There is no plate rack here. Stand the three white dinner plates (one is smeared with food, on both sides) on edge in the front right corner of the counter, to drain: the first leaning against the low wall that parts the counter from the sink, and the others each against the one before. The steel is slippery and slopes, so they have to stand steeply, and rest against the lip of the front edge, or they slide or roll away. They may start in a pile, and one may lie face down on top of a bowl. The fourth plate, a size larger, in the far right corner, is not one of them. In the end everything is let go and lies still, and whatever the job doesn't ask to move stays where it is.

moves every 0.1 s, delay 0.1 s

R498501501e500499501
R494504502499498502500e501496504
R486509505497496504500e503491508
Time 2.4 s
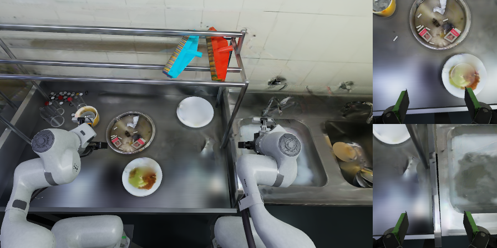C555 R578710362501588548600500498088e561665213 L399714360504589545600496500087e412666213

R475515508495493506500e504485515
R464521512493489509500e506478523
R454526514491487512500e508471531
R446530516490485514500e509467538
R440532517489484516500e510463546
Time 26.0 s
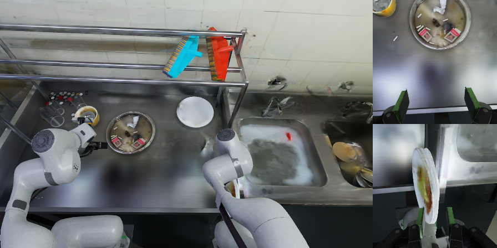C555 R561740339529596492596472509049e564652229 L399714360504589545600496500087e412666213

R469466500497500504500
R479483495495501504500
R484492492494501504500
R485493491494501504500
R485492491495501504500
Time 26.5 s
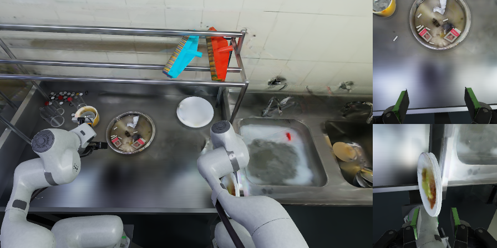C555 R556734341528596493596472509050e564651230 L399714360504589545600496500087e412666213

R487491493496501503500
R491493495498501502500
R496496497
hold
R502502499
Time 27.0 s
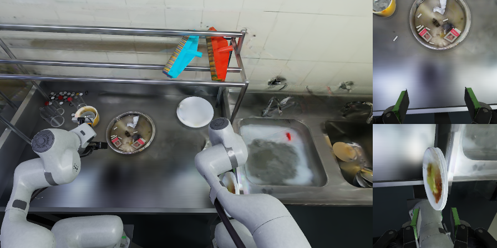C555 R553731339526596490596475509050e565651231 L399714360504589545600496500087e412666213

R502502500
R501502500
hold
hold
hold
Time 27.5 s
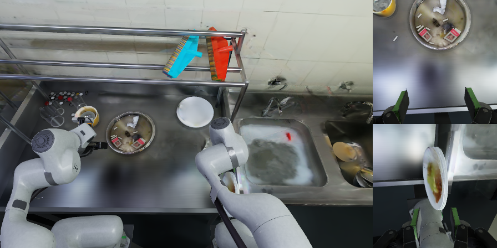C555 R553731339525596489597475509050e565651231 L399714360504589545600496500087e412666213

hold
hold
hold
hold
hold
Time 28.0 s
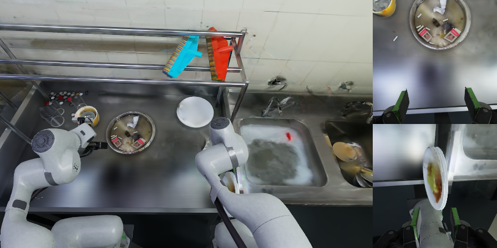C555 R553731339525596489597475509050e565651231 L399714360504589545600496500087e412666213

hold
hold
hold
hold
hold
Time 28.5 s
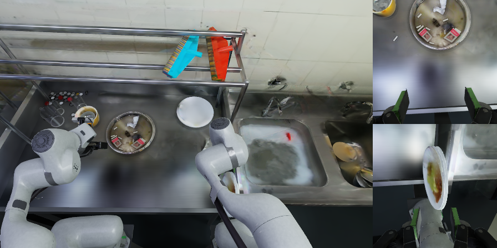C555 R553731339525596489597475509050e565651231 L399714360504589545600496500087e412666213

done
